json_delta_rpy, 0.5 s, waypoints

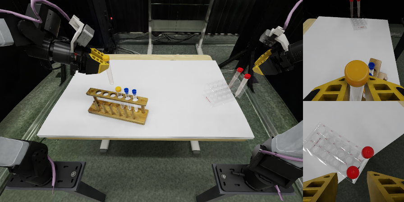R 325 -389 170, 39 52 -76, 83 -56 4, 33. L 269 138 216, 16 -90 -40, -98 -18 0, 15. Camera -104 -18 466, 66 2 -75, 2 -100 -1

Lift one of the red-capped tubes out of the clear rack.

{"right": {"position": {"x": -0.8, "y": -4.0, "z": -12.5}, "rotation": {"roll": 1.4, "pitch": 1.8, "yaw": 0.0}, "grip": 0.36}, "left": {"position": {"x": -11.4, "y": 7.8, "z": 3.2}, "rotation": {"roll": -1.8, "pitch": 0.6, "yaw": -1.5}, "grip": 0.10}}
